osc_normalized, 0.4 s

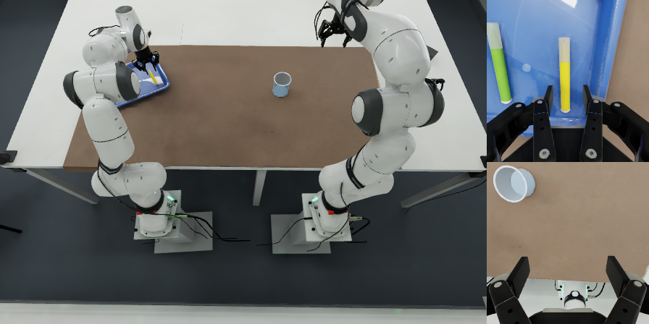R 540 -367 347, -6 3 -100, 3 -100 -3, 88. L 681 494 61, 0 0 -100, 51 -86 0, 42. Camera -318 -5 1105, 41 0 -91, 0 -100 0

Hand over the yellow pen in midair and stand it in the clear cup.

[0.000, 0.000, 0.000, 0.000, 0.000, 0.000, -1.00, -0.004, 0.022, -0.125, 0.000, 0.000, 0.000, 0.03]
